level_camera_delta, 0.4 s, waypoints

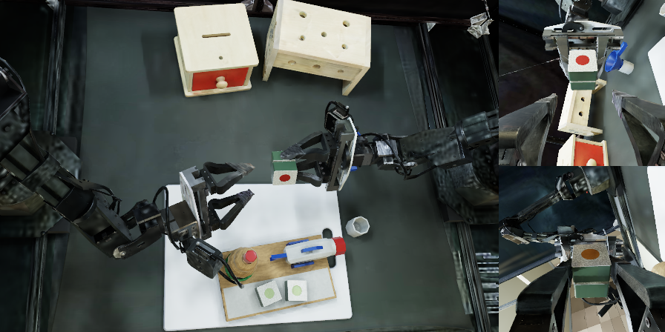R 181 685 251, -99 10 -9, 13 92 -38, 36. L 114 680 211, 91 3 42, 15 91 -38, 56. Camera 863, 16 93 33, 99 -17 0

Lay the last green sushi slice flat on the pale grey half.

R500500500500500500490 L513499498500502499501
